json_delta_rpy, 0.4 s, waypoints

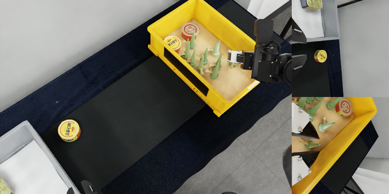R 492 -483 90, 50 -41 -76, -66 -75 -2, 31. L 420 257 247, 85 -13 -50, -16 -99 0, 25. Camera 172 233 1117, 35 -29 -89, -64 -77 0

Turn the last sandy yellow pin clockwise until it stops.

{"right": {"position": {"x": -14.3, "y": 0.1, "z": 95.9}, "rotation": {"roll": -0.1, "pitch": -0.3, "yaw": 0.0}, "grip": 0.39}, "left": {"position": {"x": 0.1, "y": -0.1, "z": 0.2}}}
